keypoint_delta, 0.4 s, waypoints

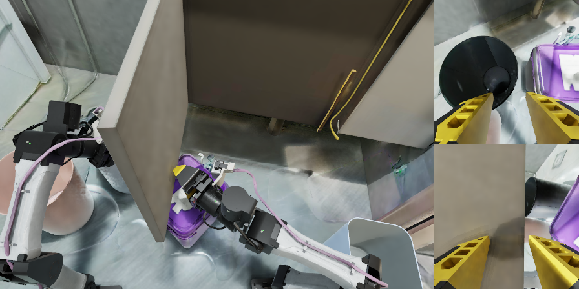R -56 618 333, -77 4 64, 14 99 11, 61. L -263 664 444, 36 78 51, 80 3 -60, 50. Camera 1010, 5 82 58, 100 -6 0

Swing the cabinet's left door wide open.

R501490497500498497497489501 L500500500503500497496500503
